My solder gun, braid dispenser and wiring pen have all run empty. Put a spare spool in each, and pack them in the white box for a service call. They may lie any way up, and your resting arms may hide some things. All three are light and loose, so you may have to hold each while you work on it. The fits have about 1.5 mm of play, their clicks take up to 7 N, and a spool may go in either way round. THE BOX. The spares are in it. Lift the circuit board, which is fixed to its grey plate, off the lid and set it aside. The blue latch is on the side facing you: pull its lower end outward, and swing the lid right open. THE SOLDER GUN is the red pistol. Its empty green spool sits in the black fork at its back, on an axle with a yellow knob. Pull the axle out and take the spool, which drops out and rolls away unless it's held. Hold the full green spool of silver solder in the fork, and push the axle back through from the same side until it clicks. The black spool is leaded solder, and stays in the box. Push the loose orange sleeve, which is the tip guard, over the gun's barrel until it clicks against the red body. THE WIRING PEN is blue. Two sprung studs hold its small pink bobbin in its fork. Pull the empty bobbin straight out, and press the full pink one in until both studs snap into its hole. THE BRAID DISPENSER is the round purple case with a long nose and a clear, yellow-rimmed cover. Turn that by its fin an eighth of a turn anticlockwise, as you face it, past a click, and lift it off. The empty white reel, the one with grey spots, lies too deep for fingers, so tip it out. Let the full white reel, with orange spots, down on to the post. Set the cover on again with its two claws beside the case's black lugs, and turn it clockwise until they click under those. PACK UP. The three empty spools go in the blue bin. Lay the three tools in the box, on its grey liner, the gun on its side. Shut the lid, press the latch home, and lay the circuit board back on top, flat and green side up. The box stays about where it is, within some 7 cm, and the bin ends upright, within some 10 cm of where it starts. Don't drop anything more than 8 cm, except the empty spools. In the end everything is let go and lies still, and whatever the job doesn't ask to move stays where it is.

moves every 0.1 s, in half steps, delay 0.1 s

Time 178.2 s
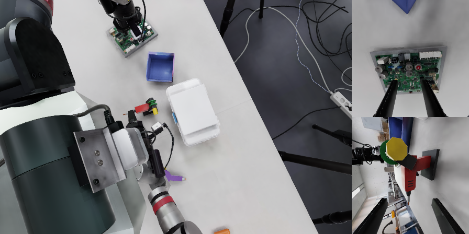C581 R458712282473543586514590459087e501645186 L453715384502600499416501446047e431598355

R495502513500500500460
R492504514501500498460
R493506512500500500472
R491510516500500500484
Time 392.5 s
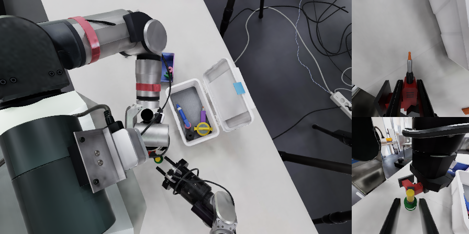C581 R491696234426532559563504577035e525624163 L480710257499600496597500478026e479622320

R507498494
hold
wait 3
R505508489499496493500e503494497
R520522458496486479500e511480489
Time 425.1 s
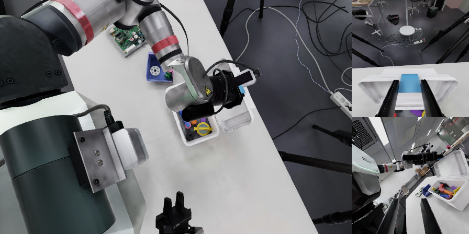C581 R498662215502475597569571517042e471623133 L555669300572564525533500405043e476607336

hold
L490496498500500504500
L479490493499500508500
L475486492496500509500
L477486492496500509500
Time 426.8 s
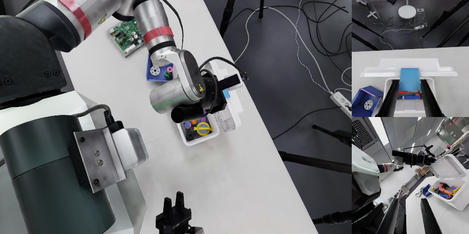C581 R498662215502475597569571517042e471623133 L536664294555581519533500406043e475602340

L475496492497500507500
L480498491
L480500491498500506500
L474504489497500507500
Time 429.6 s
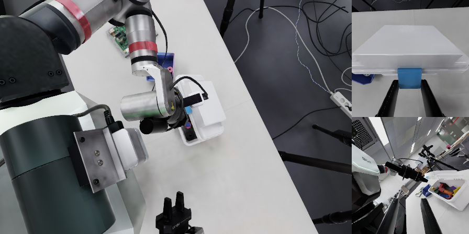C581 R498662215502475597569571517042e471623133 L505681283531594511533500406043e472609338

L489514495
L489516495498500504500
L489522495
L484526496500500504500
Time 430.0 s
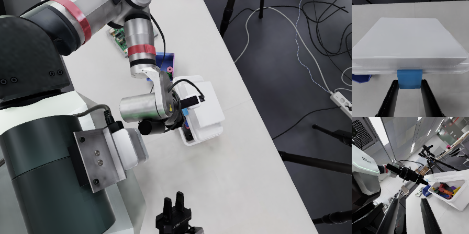C581 R498662215502475597569571517042e471623133 L502685282530595510533500406043e471611338

L484526496
L487526495498500504500
L486526496
L491516496
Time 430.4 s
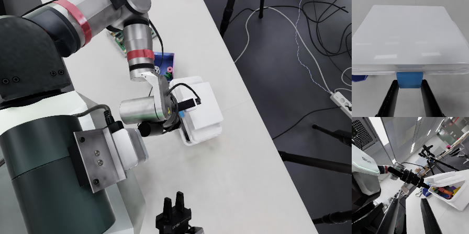C581 R498662215502475597569571517042e471623133 L499690281527596510533500406043e470614337

L493518497499500502500
L493524497
L491528496499500502500
L491528496498500504500
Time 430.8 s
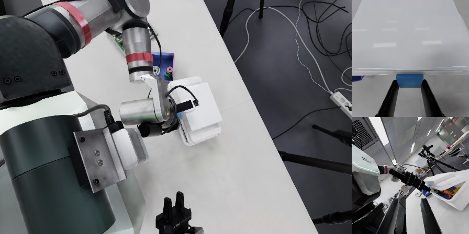C581 R498662215502475597569571517042e471623133 L498694280526596509533500406043e469616336

L491528496
L493528497
L494518498
L496518498499500502500
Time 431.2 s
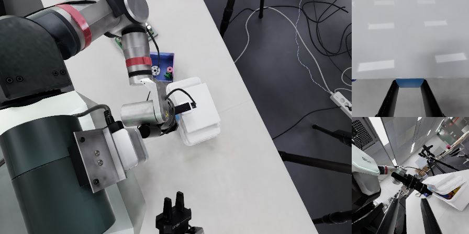C581 R498662215502475597569571517042e471623133 L496699280525596509533500406043e468618335

L498522499
L498522499
L498520499
L500518500
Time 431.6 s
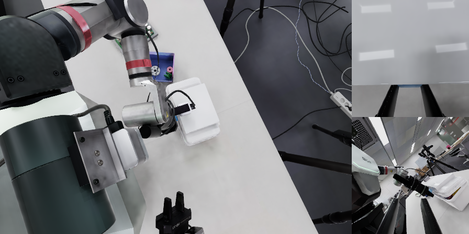C581 R498662215502475597569571517042e471623133 L496703280524597508533500406043e467620334

L500516500501500503500
L500516500
L500514500
L498512499
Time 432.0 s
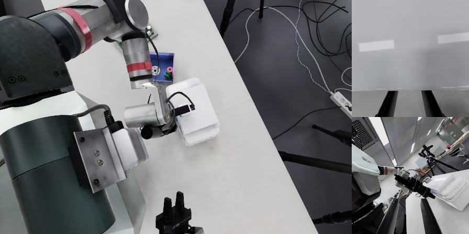C581 R498662215502475597569571517042e471623133 L495707280523597509534501406043e467621333

L500510500
L500510500
L500508500
L500508500
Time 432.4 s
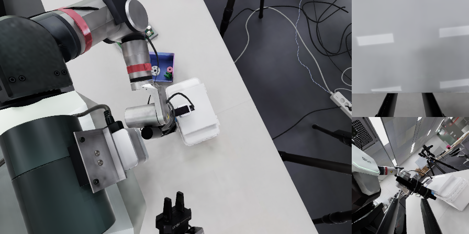C581 R498662215502475597569571517042e471623133 L495709280523597509534501406043e467622332

L500508500
L500510500
L498510499
L498508499
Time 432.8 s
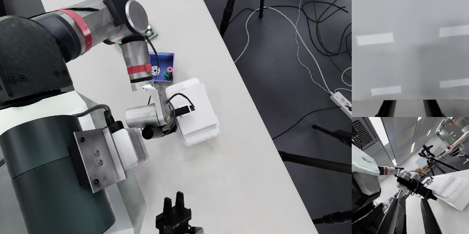C581 R498662215502475597569571517042e471623133 L496710280523597509534501406043e466623332

L498510499
L498510499
L496510498
L496510498
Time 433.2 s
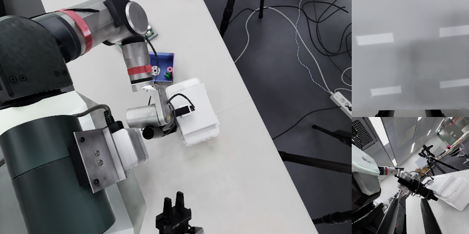C581 R498662215502475597569571517042e471623133 L496712280523597509534501406043e466623331

L496508498
L496504498
hold
hold
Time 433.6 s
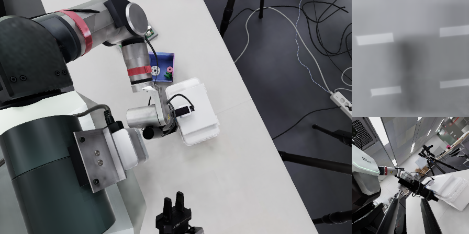C581 R498662215502475597569571517042e471623133 L496713280523597509533501406043e466624331

hold
hold
hold
L498502499499502502490
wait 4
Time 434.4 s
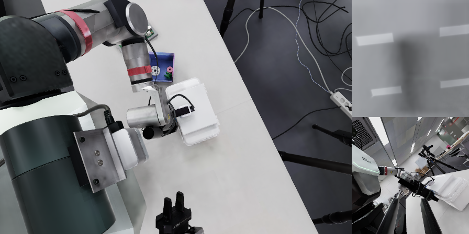C581 R498662215502475597569571517042e471623133 L496713280523597509533501406043e465624331

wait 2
L502502501503500488490
L506506500508500477490
L507506503508500475490
L507506503508500475490
L507506503508500475490
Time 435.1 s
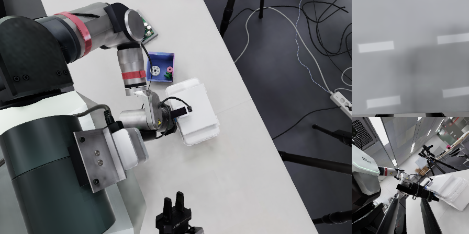C581 R498662215502475597569571517042e471623133 L498714280540590514533500406043e462628329

L507506503508500475490
L509506504509500473490
L509506504509500473490
L507504503509500478490e462528482
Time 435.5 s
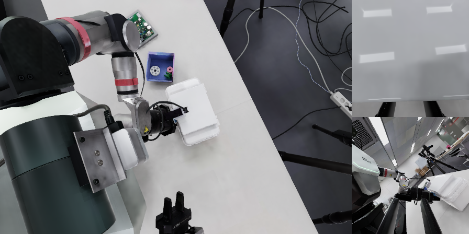C581 R498662215502475597569571517042e471623133 L500714281558579520533500405043e458633325

L506504502509500480490e459526483
L506504502507498479490
L507504505507498479490
L505502504508500477490
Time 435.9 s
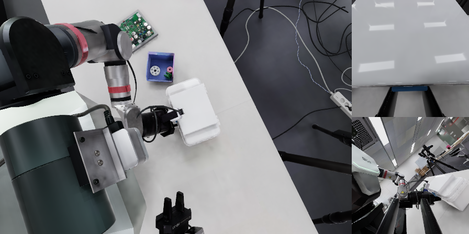C581 R498662215502475597569571517042e471623133 L502715281568569523533500405043e452637322

L502500505509500478490e464522476
L500500504509498478490e460522472
L500500504508498475490
L501502503505498487490
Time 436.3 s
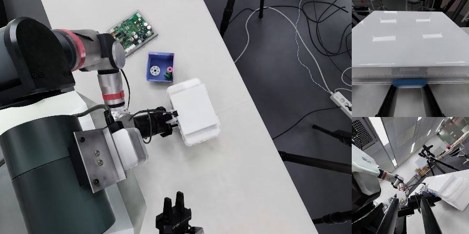C581 R498662215502475597569571517042e471623133 L502714282580553527533500405043e447641317

hold
L498502504500500500516
L500502504500500500516
L501500503500498500512
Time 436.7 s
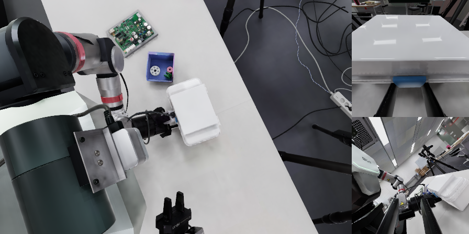C581 R498662215502475597569571517042e471623133 L502715282581552528532500405056e446642315

L503498503
L503498503
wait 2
L494492498
L485488494
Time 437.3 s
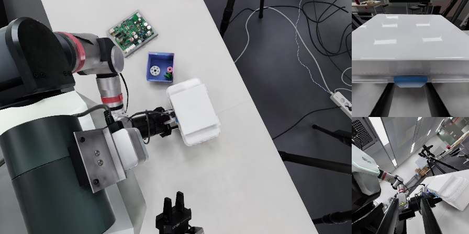C581 R498662215502475597569571517042e471623133 L502714282581552529533500406058e445642315

L480488491e471502503
L477490492e466502503
L476490494
L479488493
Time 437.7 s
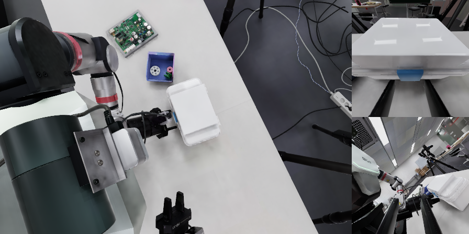C581 R498662215502475597569571517042e471623133 L498712280581552529534500406058e441642316

L479488493
L477488492
L487494495e476500501
L495498496e481502499
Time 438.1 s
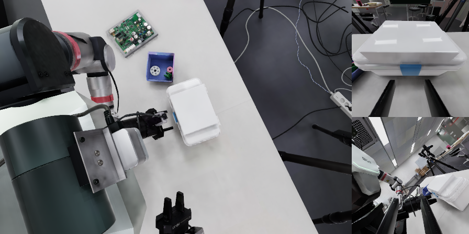C581 R498662215502475597569571517042e471623133 L494709279581552528533500406058e439642316

hold
hold
hold
L497500507500502500500e497496507
L492498529502506501500e490486528
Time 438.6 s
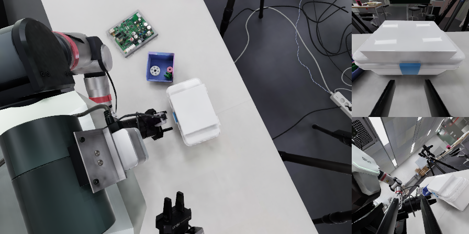C581 R498662215502475597569571517042e471623133 L494709280581552528533500406058e436641318

L483496556504508502500e484474552
L475490579507510505500e479458571
L470482592508514506500e474442582
L469472600508514506500e470428587
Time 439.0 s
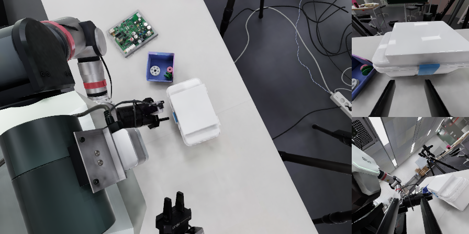C581 R498662215502475597569571517042e471623133 L490707294581553524525505403058e432633330

L464464600508514508500e469416584
L463456593508514508500e470410576
L466452581508512508500e473410563
L471456564506510507500e478420547
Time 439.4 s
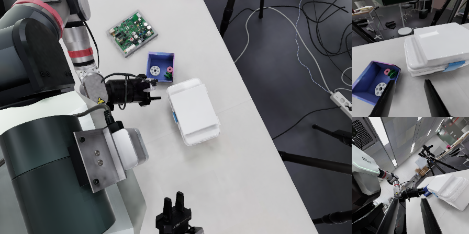C581 R498662215502475597569571517042e471623133 L483698313581556519515511402058e427617345

L479464545504508506500e484436532
L485478526503506503500e490460518
L493492510e497486507
L498500499
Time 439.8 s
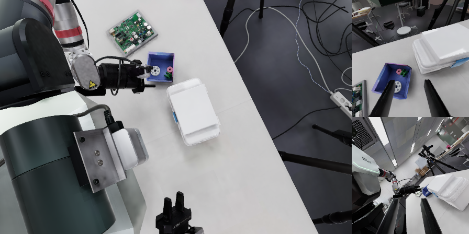C581 R498662215502475597569571517042e471623133 L480693320580557517511514402058e424607350

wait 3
Le500500500
L502504501501504503500e501496503
L504508506504510506500e500490504
L506512516508514508500e501486507
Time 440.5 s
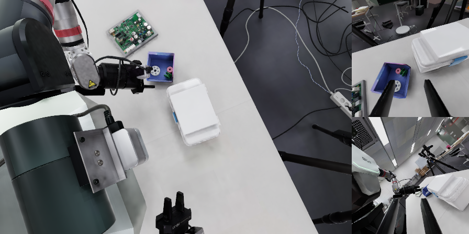C581 R498662215502475597569571517042e471623133 L480694320579559514507515401058e424606351

L508516521509518508500e503482508
L509518525511520511500e503480508
L508520532514524513500e502476510
L505522539515526515500e502472510
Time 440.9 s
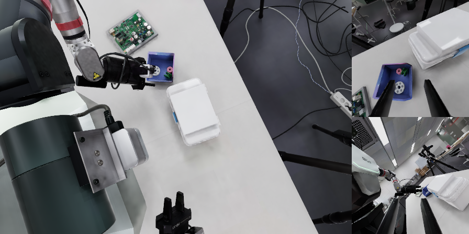C581 R498662215502475597569571517042e471623133 L481699324576565507490522403058e424602352

L502520546515528517500e502468512
L499518554516530520500e500464511
L494514560517530520500e501462509
L490510565517530522500e501462509
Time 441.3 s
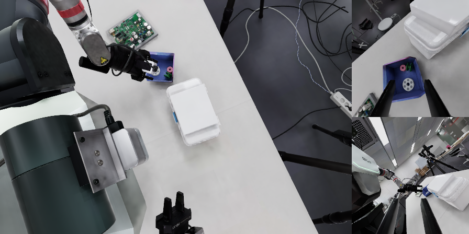C581 R498662215502475597569571517042e471623133 L479703333565576498465528411058e425595354

L485506572518530525500e501460509
L481498581518530525500e501458507
L476490583517526527500e500458506
L472484586516524529500e498458504
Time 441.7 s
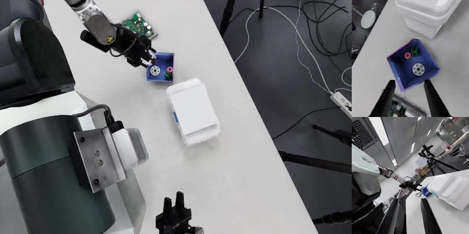C581 R498662215502475597569571517042e471623133 L474704349548588495440529425058e425587356

L470476585512522527500e499460502
L468466586512520527500e499460502
L465460583511520526500e498460499
L465456578511518526500e496464498
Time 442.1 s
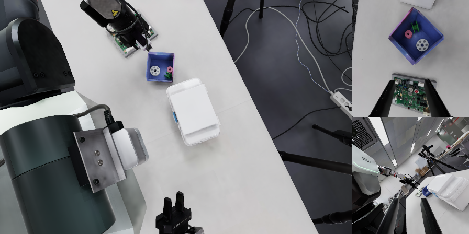C581 R498662215502475597569571517042e471623133 L466698365528596496423520439058e424578356

L462454569507512525500e496466498
L465450563506512522500e497468497
L472450556505508519500e497470497
L473452547506506518500e497474497
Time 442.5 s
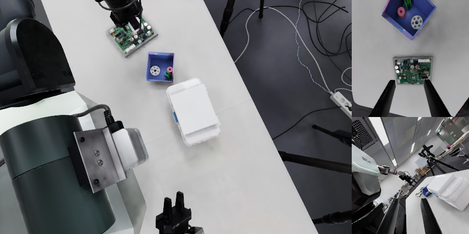C581 R498662215502475597569571517042e471623133 L457688378510600498416507446058e424572356

L477458540505506515500e497478497
L480464531502506512500e497482497
L489474521501504507500e499488497
L495484513e498492499
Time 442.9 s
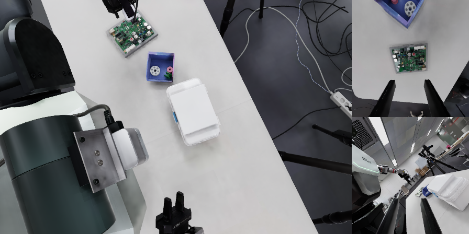C581 R498662215502475597569571517042e471623133 L453681384500600500414500449058e423568355

L500492506e498496499
hold
hold
hold
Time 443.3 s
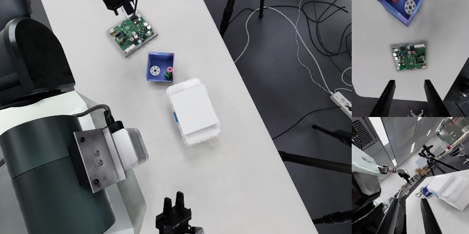C581 R498662215502475597569571517042e471623133 L453680385500600500413500450058e423569355

hold
L498516499498498499500e503514503
L493560495494494498500e514546508
L492608488492492499500e530582511
L494630489496496500500e547602507
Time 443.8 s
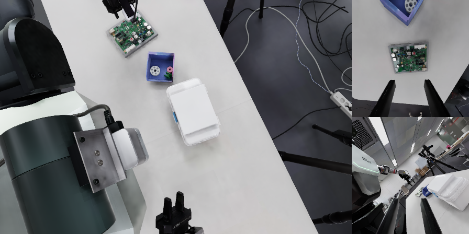C581 R498662215502475597569571517042e471623133 L451692384501600497416499446058e427576356

L503626497502502501500e559602499
L511600505506508502500e558584492
L515560506506508502500e541554491
L510522502e517520496
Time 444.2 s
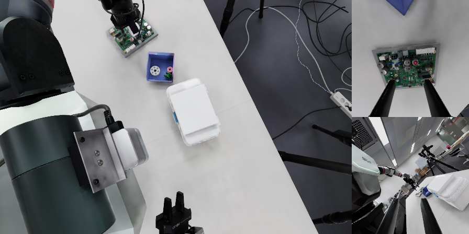C581 R498662215502475597569571517042e471623133 L452712385500600499414500449058e435592356

L504504502
hold
hold
hold
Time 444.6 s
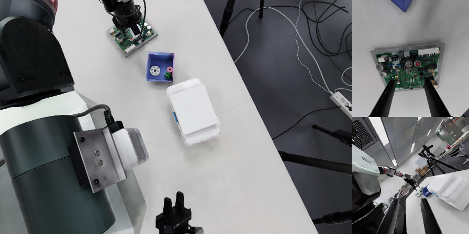C581 R498662215502475597569571517042e471623133 L452713385500600500414500449058e437594355

hold
L503508497500502500473
L507514494500500500473
L505518493500500500484
L502518494
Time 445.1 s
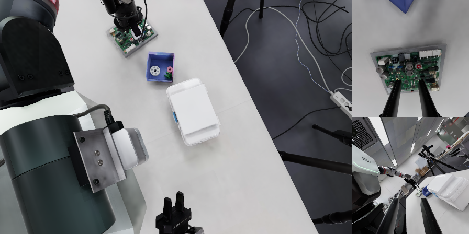C581 R498662215502475597569571517042e471623133 L454715384500600500414500450032e438596355

L500520496
L501520498
L498516499
L498516499
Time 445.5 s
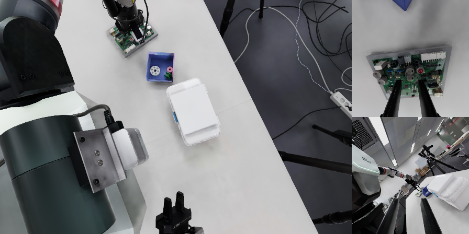C581 R498662215502475597569571517042e471623133 L454718384500600500413500450031e438600354

L498516499
L497516497
L497512497
L499510497
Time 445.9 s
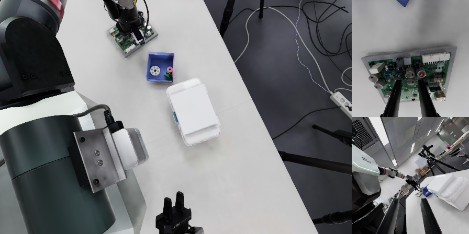C581 R498662215502475597569571517042e471623133 L454721384500600500413500450031e439603353

L498512499
L498508499
L497504497500498500469
L499500497500498500469
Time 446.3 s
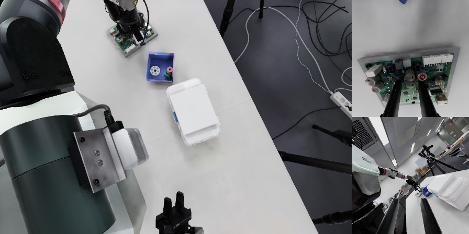C581 R498662215502475597569571517042e471623133 L454723384500600500414500450017e439605352

L498500499500500500483
L498500499500500500483
L498500499500500500483
L498490499
L499480502
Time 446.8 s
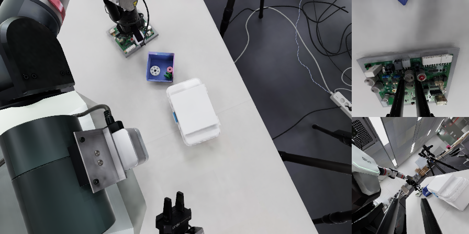C581 R498662215502475597569571517042e471623133 L453723383500600499414500449018e439604353

L501474507
L504472506
L503484503
L504492506
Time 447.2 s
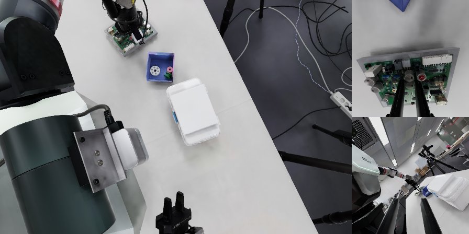C581 R498662215502475597569571517042e471623133 L453718383500600500414500449018e438600354

L502498505
L502498505
L500498504
hold
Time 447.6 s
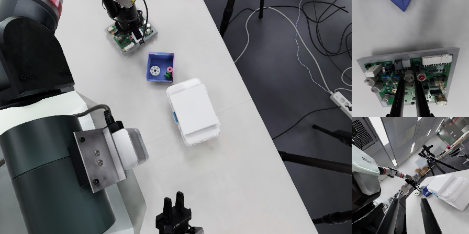C581 R498662215502475597569571517042e471623133 L453718383500600500414500449018e438598354

hold
L510488498498506499490e501488503
L528460486494524500490e501464509
L547426472487542499490e500434515
L554402464486554498490e494416515
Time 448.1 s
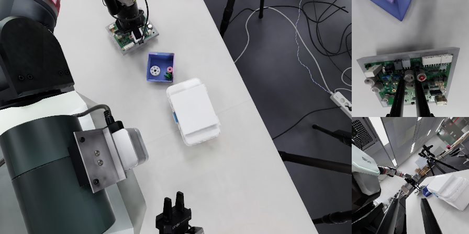C581 R498662215502475597569571517042e471623133 L457713381499600496408498461018e438594355

L548396464490556498490e487414510
L533408468493550497490e482426506
L521440481496532498490e487454501
L505476493500512500490e494482500
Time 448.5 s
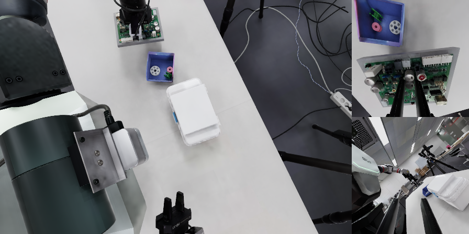C581 R498662215502475597569571517042e471623133 L465693374497599489400497499018e436579357

L503494497
hold
hold
hold
